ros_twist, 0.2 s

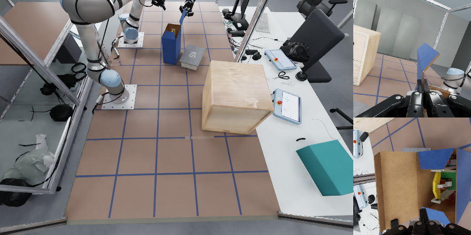R 371 137 416, 55 -14 -82, -79 21 -57, 0. L 533 192 339, -25 -97 0, -92 24 30, 4. Camera 421 -1124 993, 3 49 -87, 100 -3 2

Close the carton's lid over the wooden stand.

right_twist: {linear: {x: 0.000, y: 0.000, z: 0.000}, angular: {x: 0.00, y: 0.00, z: 0.00}}
right_gripper: {position: 0.000}
left_twist: {linear: {x: -0.045, y: 0.012, z: 0.007}, angular: {x: -0.12, y: -0.49, z: 0.00}}
left_gripper: {position: 0.000}
